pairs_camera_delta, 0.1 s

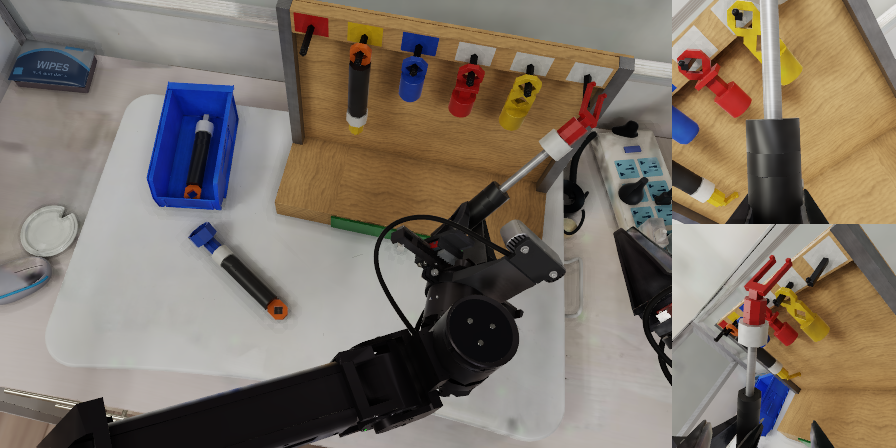R 283 16 566, -47 -81 35, 62 -2 79, 48. L 145 -7 640, 27 -79 55, 75 53 39, 24. Camera 817, 0 -41 -91

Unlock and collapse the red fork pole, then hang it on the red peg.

R: position x=+11 y=-10 z=-3 rotation rx=-6.0 ry=-5.8 rz=+5.2 grip=+1 | L: position x=+11 y=-13 z=-15 rotation rx=+4.2 ry=-7.9 rz=+6.2 grip=-24
